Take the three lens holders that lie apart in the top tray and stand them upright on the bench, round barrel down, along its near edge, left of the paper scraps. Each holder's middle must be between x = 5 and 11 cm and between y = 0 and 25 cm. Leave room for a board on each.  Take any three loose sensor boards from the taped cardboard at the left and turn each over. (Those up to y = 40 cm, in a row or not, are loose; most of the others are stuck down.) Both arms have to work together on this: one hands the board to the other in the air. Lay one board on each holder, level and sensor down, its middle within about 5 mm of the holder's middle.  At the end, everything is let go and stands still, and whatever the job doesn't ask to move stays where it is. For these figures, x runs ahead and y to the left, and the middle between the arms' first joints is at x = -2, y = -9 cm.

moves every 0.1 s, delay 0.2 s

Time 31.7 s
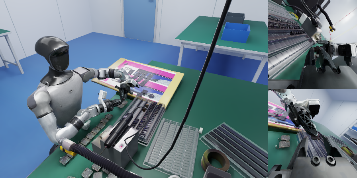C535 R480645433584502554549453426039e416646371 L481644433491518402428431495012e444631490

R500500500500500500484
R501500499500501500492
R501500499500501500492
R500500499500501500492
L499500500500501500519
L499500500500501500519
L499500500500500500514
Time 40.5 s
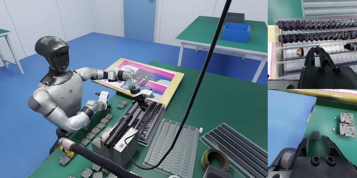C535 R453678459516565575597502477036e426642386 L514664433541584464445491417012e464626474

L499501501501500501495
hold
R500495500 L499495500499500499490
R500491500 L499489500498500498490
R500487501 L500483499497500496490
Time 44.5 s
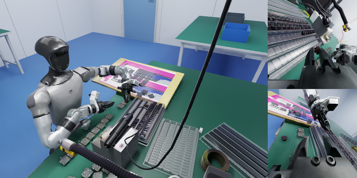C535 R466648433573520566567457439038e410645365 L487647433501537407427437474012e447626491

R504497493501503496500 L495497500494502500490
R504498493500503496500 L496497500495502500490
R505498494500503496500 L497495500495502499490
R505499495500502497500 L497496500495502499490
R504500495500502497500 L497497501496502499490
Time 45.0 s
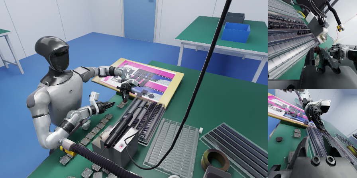C535 R468646430576514563561454436038e408645364 L485646432497530405427434482012e446627491

R504500495500502497500 L498497501496502500490
R504500495500502497500 L498498500496502500490
R504501496500502498500 L497498500496501500490
R504501496500502498500 L497497500496501499490
R504501496500502498500 L497497500496502499490
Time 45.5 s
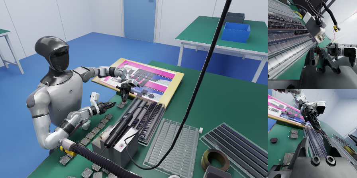C535 R469645429579510561558453433038e407645364 L483645433494525403428432487012e445628491

R504500496500502497500 L498495499496502499490
R503500496500502497500 L497497500496502499490
R503499496501502497500 L497498500496502500490
R503500497 L497498500496502500490
R503501497 L498498500
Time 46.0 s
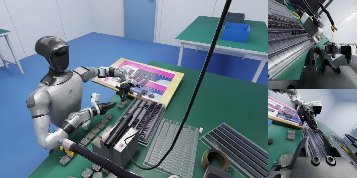C535 R471645428581506559554451431038e407645364 L482644433491520402428431492012e445629491

R502501498 L499498500
R501500498
hold
hold
hold
R504500504
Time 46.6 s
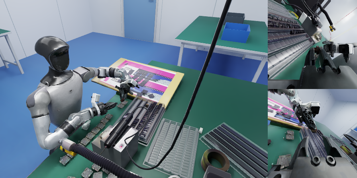C535 R472644427581505558553451430038e407646364 L481644433490518402428431494012e445629491

R507500509
R509501511
R511503509
R513504509
R514504509
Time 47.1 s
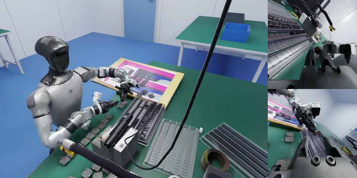C535 R474644430581504559553451431038e410646367 L481644433490518402428431495012e444629491

R513503508
R510503505
R507501504
R504501502
R503500502
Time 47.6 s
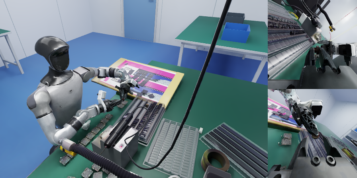C535 R479645433581505558552451431038e414646371 L481644433490518402428431495012e444629491

hold
hold
R500499501501500500473
R500499501501500500473
R500500500501500500484
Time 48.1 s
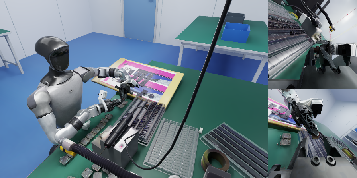C535 R480645434581505558552451431033e415646371 L481644433490518402428431495012e444629491

R501500500501501500492
R500500500501501500492
R500500500500501500492
L499500500500500500519
L500500500500500500519
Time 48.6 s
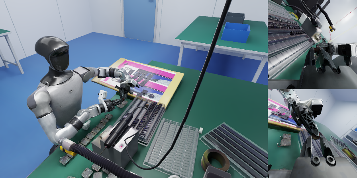C535 R480645434581505558552451430020e415646371 L481644433490518402428431495012e444629491

L500500500500500500514
hold
hold
hold
hold
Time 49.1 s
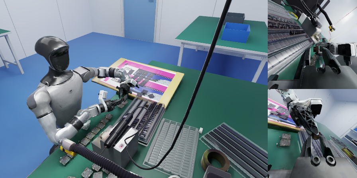C535 R480645434582505557552451430020e415646372 L481644433490517402428431495029e444629491

L501499506
L502498511
L502498516
L503498517
R494502500500499501490 L507499514502499499500
R489503499500498502490 L512500510503498498500
R485504499500498503490 L514502507504498499500
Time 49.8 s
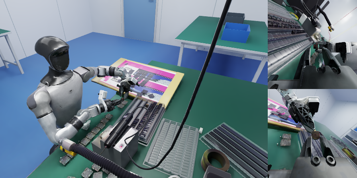C535 R480645434582505558552451430020e415646371 L482643438490517402428431495029e444627492

R489503500 L510504504503499500500
R488505503499497505490 L510505504506497499500
R488507504497496507490 L512506503509494498500
R485509505497495509490 L515506503512493498500
R489507504497496507490e497502500 L511503502509495498500
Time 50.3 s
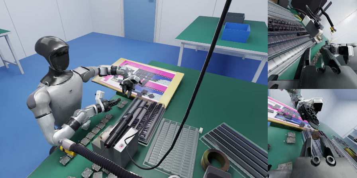C535 R475646434579509560556453432020e412647370 L487643440494521402427432490029e447626491

R489508504497496508490 L511502502508495498500
R489508504497495508490 L513503502509493498500
R487508505497495509490 L515502502511493497500
R490506504498496507490 L512501501508495497500
R490507504498496508490 L511502501508495497500
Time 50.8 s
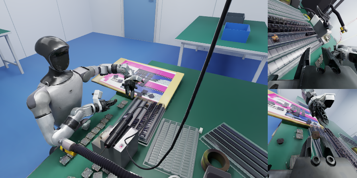C535 R469650437573521565567457439020e412647370 L492645441504535407427437473029e448623491

R489508505498495508490 L513504501510494498500
R487509506497494509490 L514504502511493498500
R490507505498496507490 L511504502509495498500
R490508505498496508490 L510505502509494498500
R490509506497495509490 L512504502510494498500
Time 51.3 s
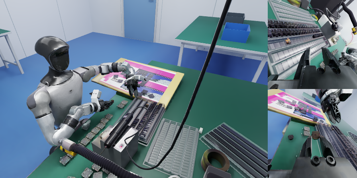C535 R464653439565531570576463446020e413646370 L498646441514547413428445459029e450622490

R488510506497494510490 L514504502511493498500
R491508504497496507490 L511504502509495499500
R491509504498496507490 L510506503509494499500
R490509506497495508490 L512506504510493498500
R488511507497495510490 L514505503511493497500
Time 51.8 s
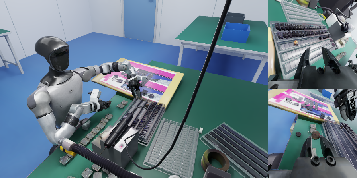C535 R459656442555541573583471453020e415646371 L503647442523557421430453446029e452621488

R492510504497497508490 L511505502509495498500
R492511503497497508490 L510506502509495499500
R492512503497496508490 L511507503509494499500
R491512505497495509490 L512506503510493499500
R492511504497496508490 L511507503509494499500
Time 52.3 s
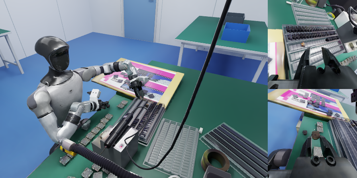C535 R455660444545549575589478460020e416646373 L509649442532565431434464434029e455620486

R493511504498496508490 L510506503508495499500
R494511503498497507490 L509507503508495499500
R495510503498497507490 L509506503508495498500
R494508504498497506490 L508506503507495499500
R495509502498497506490 L507505503507496499500
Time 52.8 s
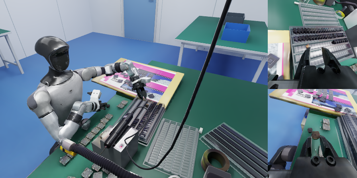C535 R452663446535556575593487467020e418645374 L513650442539572442439473426029e458621483

R496509501498498505490 L507504503506496499500
R497507501498498504490 L506504503505497499500
R497506502499498504490 L505503503505497499500
R497506501499498504490 L505503502505498498500
R498507501499499504490 L504503502504498499500
